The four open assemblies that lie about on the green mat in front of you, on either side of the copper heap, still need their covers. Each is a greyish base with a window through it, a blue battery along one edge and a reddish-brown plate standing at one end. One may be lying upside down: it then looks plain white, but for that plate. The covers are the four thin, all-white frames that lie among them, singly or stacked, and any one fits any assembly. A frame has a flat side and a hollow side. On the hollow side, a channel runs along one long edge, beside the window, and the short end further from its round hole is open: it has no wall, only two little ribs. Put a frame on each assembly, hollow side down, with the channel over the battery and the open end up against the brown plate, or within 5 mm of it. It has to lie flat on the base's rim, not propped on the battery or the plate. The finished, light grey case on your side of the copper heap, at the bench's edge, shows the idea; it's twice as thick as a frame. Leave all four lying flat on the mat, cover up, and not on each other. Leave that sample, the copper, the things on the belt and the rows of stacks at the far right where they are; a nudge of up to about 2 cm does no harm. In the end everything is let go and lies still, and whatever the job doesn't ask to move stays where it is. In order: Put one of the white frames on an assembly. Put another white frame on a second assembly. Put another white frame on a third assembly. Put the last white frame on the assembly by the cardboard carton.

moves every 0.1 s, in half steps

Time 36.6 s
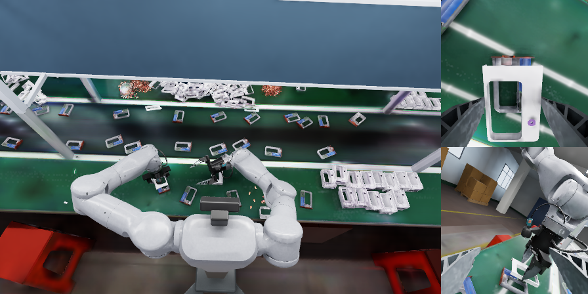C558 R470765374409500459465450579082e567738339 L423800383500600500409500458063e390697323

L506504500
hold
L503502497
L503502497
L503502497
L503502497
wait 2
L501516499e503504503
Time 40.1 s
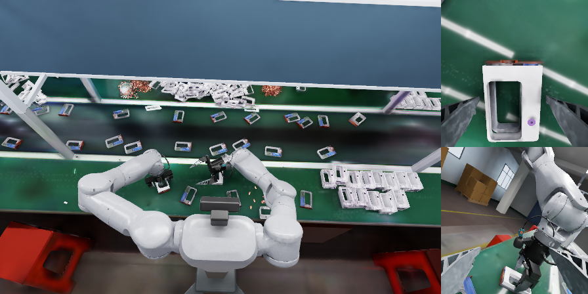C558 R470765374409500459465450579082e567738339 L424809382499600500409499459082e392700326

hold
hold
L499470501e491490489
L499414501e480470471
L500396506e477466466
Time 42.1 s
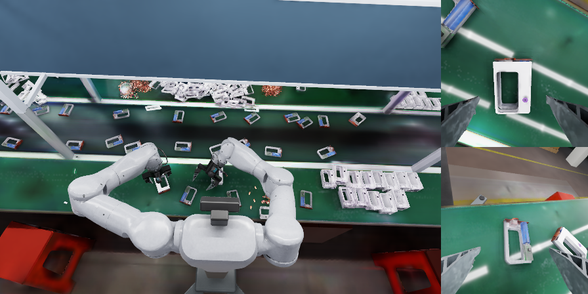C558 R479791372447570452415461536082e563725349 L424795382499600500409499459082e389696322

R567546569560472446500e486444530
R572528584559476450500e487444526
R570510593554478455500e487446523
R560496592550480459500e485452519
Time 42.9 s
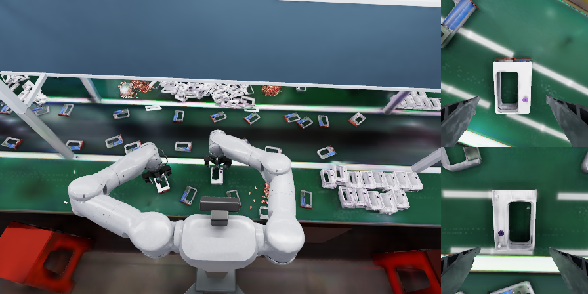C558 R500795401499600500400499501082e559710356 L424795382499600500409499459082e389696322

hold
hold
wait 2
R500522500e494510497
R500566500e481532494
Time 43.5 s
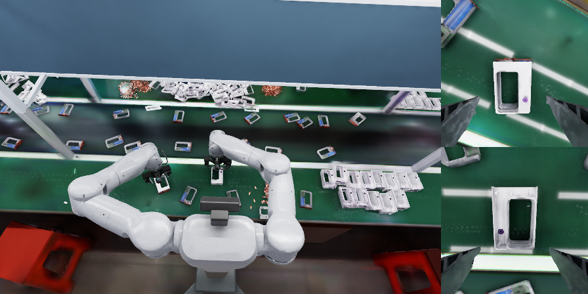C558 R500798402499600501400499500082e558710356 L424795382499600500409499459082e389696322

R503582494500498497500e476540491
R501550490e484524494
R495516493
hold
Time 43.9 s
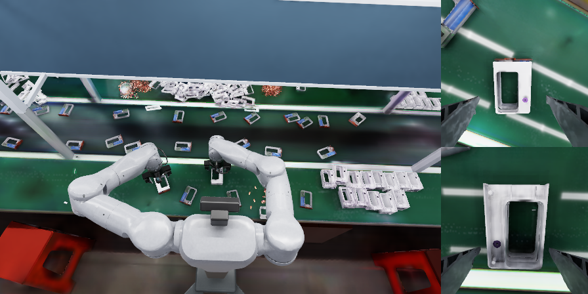C558 R500806401500600500400500500082e556715355 L424795382499600500409499459082e389696322

hold
hold
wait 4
R500500500500500500470
R500500500500500500470
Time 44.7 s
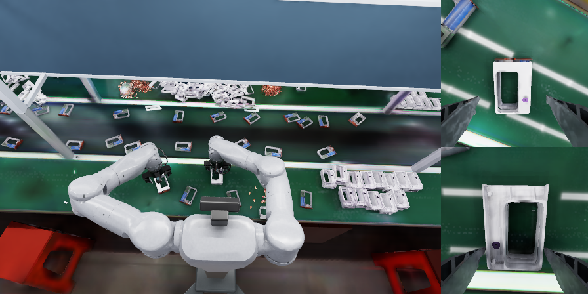C558 R500807401500600500400500500067e556715355 L424795382499600500409499459082e389696322

R500500500500500500483
R500500500500500500490
R500500500500500500490
R500500500500500500490
R500470503e512482505
R500414503e526448513
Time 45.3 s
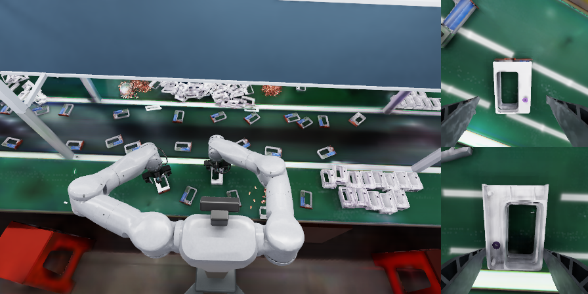C558 R500803400500600499400500500063e556713355 L424795382499600500409499459082e389696322

R502394504e532436513
R503434508e522462506
R503480506
hold
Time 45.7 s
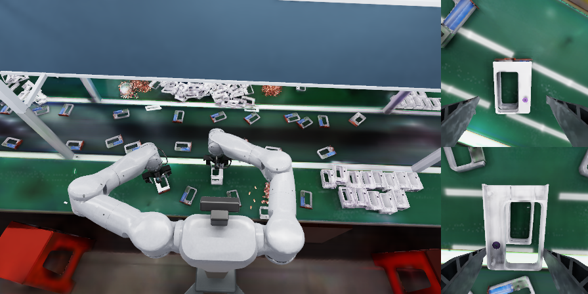C558 R500792401500600500400500499063e560707356 L424795382499600500409499459082e389696322

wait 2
R498502490496502504490e507506498
R487514467485506513490e517520494
R474526433470510527490e530542484
R463528404459516539490e545562474
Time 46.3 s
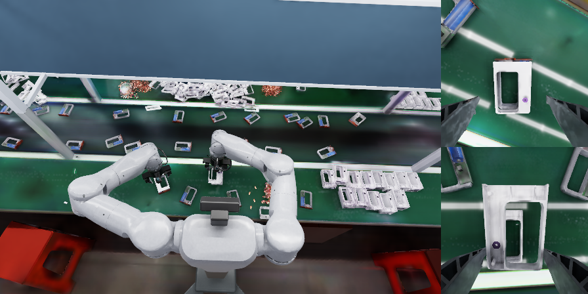C558 R496795392486598486401487506063e564712354 L424795382499600500409499459082e389696322

R461520389450522549490e558576460
R462504387445528558490e568584446
R474486401442534561490e575588430
R493466421444540562490e578584414
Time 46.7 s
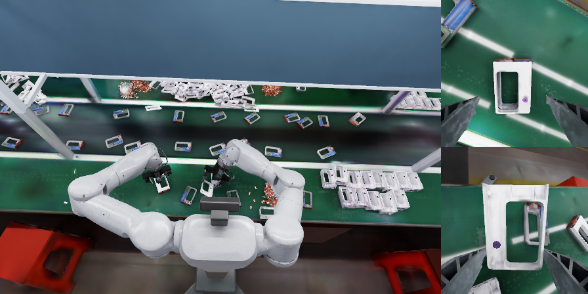C558 R487792371443572460418455536063e576728343 L424795382499600500409499459082e389696322

R517452445448546563490e583574400
R545446471455550559490e582560388
R573446491462550554490e579544383
R594446504470550548490e572526385
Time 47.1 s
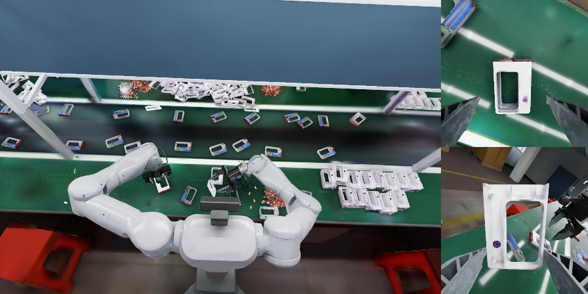C558 R493780367411532467454444569063e590738325 L424795382499600500409499459082e389696322

R608452509476546538490e567510391
R611454509482542529490e559496402
R604460508487536523490e550488415
R588466504492528517490e538484434
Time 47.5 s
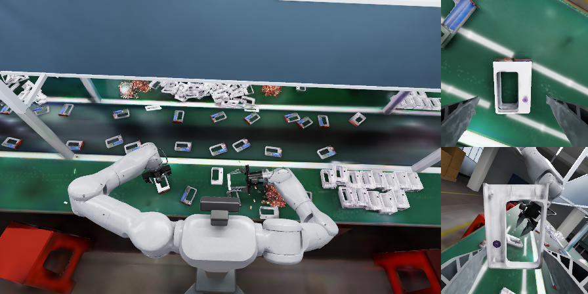C558 R516768370400504496494448585063e602738305 L424795382499600500409499459082e389696322

R565476503495520512490e529484453
R538486500497512506490e517488472
R515494498e508494488
R504496498
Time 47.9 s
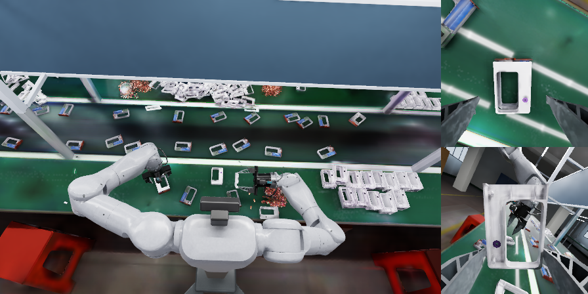C558 R523766370400501503502450586063e605736299 L424795382499600500409499459082e389696322

hold
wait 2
L517504496500500494500e500504500
L564514483493500478500e503512506
L630522461485500457500e509526514
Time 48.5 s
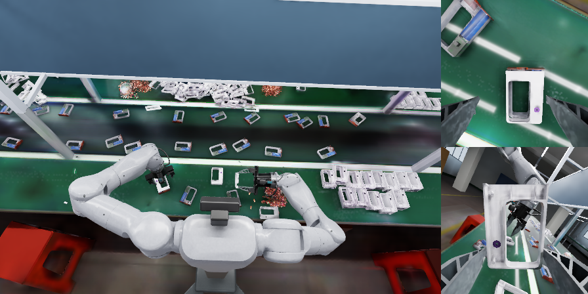C558 R523765370400500503503450586063e606736299 L429796380507600498409505458082e389696322

L684520443477498439500e515540519
L723502430472494423500e518552519
L740472426468488414500e521564516
L737436432463482410500e523572507
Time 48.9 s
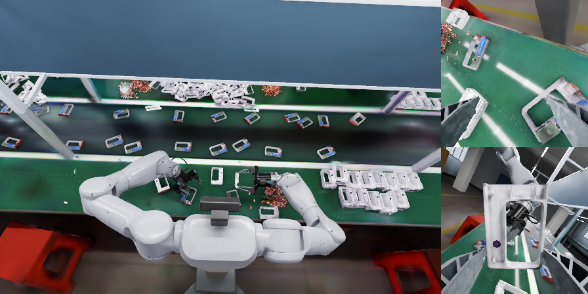C558 R523765370400500503503450586063e606736299 L479792367564575481430547446082e393708325

L717406449460474407500e524578500
L679386473459468411500e524576492
L632386498459466423500e522570485
L590398517464466435500e519560482
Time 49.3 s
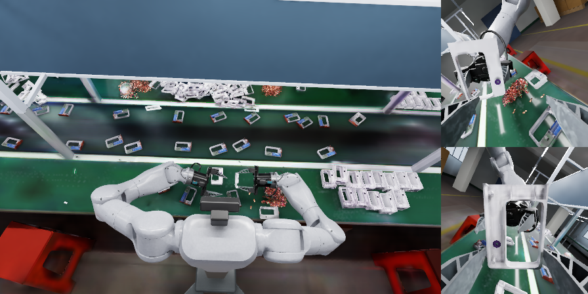C558 R523765370400500503503450586063e606736299 L512768364597519488479557420082e397721324

L552424523471472452500e515546481
L525456514482484470500e509530487
L510484507492494488500e505514494
hold
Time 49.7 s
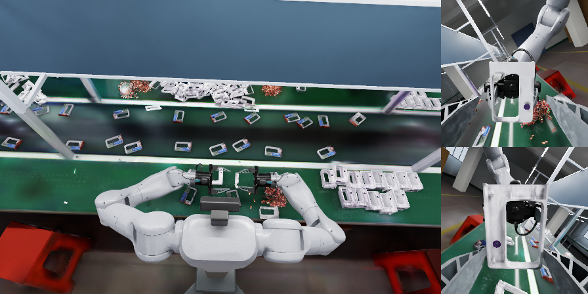C558 R523765370400500503503450586063e606736299 L517760366600500497497550413082e399727322

hold
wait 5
L517500499e509506505
L545498501501504501500e524518519
L554494497e529522521
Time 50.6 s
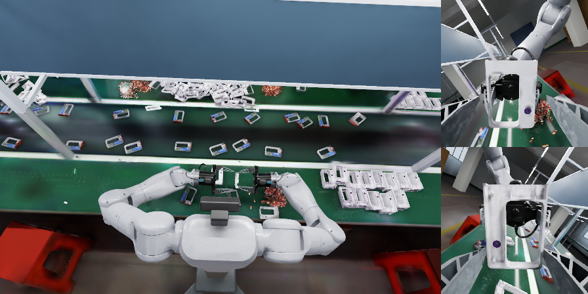C558 R523765370400500503503450586063e606736299 L523760366600501496496549413082e401729323

L531492499e518512513
L507494501
L500498503
hold
hold
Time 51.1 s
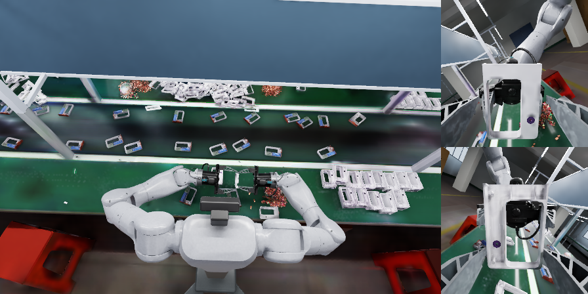C558 R523765370400500503503450586063e606736299 L525760366600501495495550413082e403730324

L501498501501500499470
L501498501501500499470
L500500500500500500482
L500500500500500500490
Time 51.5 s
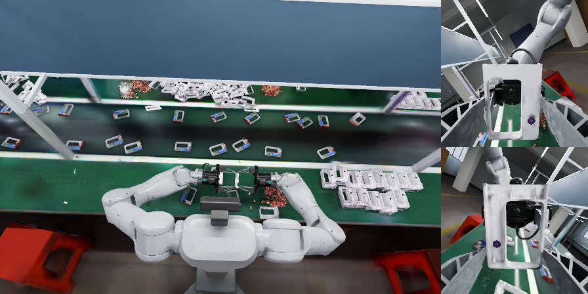C558 R523765370400500503503450586063e606736299 L525760366600501495496550414063e403730325

L500500500500500500490
L500500500500500500490
R499502499500498500521
R500502500500498500521
R499500501499500501515
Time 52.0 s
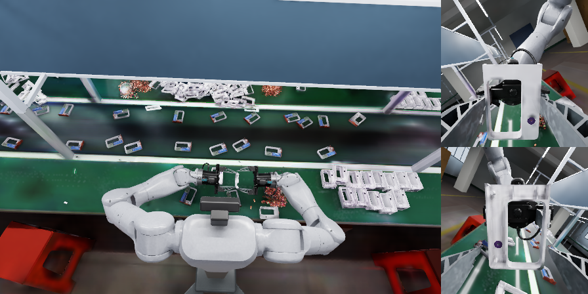C558 R523765370400500502502450586082e605736299 L525760367600501495496550414063e403730325

hold
hold
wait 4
R518500501e503498497
R552500499e507494493
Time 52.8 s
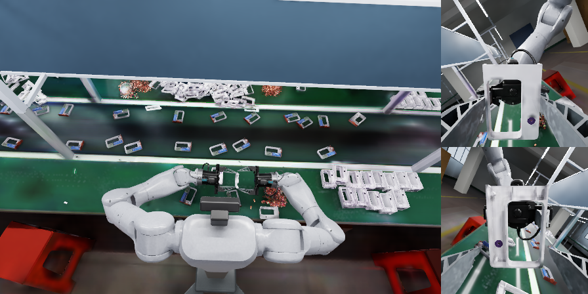C558 R526765370400499502502450587082e606736299 L525760366600501495496550414063e403730325

R564500501e508492491
R538502502e505494494
R510500501
hold
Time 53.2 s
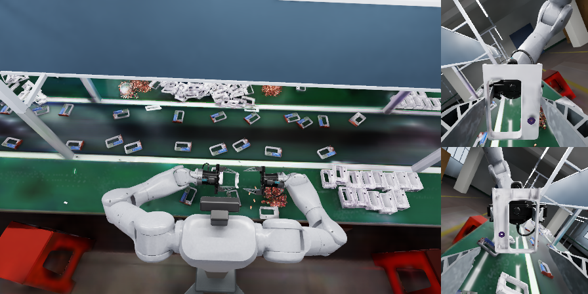C558 R532765370400500503502450587082e606736298 L525760366600501495496550414063e403730325

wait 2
L500502494501504501490e500498500
L499510477509512508490e499496501
L496522456519520515490e496490504
L490534437528530520490e493484507
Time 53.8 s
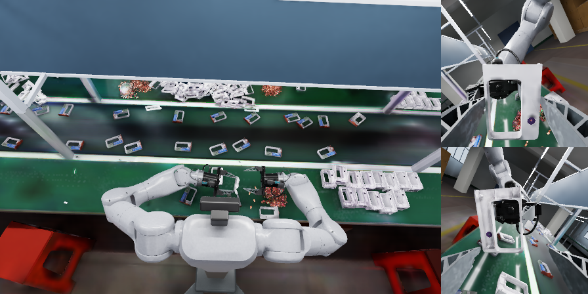C558 R532765370400500503502450587082e606736298 L525764360598510484482557420063e403729325

L477550425534540528490e493480510
L461566427540544536490e491478510
L442578436546546542490e491474510
L421586450549548544490e489472509
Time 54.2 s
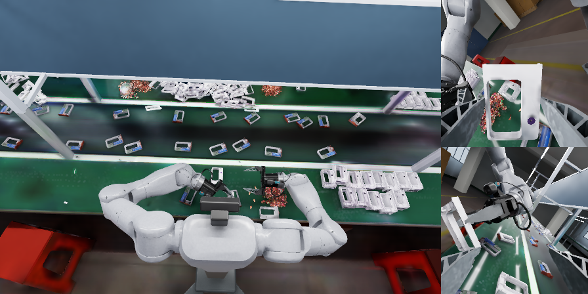C558 R532765370400500503502450587082e606735298 L517777346585539464447566447063e402725327

L401588472550550549490e491470510
L387584500552548553490e491470510
L378572527555544553490e490470508
L376556547553540551490e489470506
